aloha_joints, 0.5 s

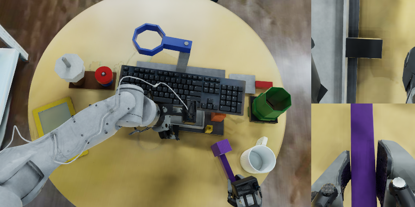R joints -114 -16 57 -123 -41 23 -6, 279 -227 58, 73 37 -58, 45 -89 0, 22. L joints 39 -68 -30 -83 45 -37 -52, 420 -17 98, 6 -58 -81, -100 -10 0, 70. Camera 221 22 918, 31 5 -95, 16 -99 0
[0.684, -1.180, -0.519, -1.443, 0.782, -0.646, -0.909, 0.58, -1.993, -0.281, 0.998, -2.147, -0.723, 0.408, -0.099, 0.18]

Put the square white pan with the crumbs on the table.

[0.653, -1.236, -0.501, -1.373, 0.790, -0.684, -0.905, 0.59, -2.019, -0.248, 1.027, -2.141, -0.668, 0.426, -0.140, 0.00]
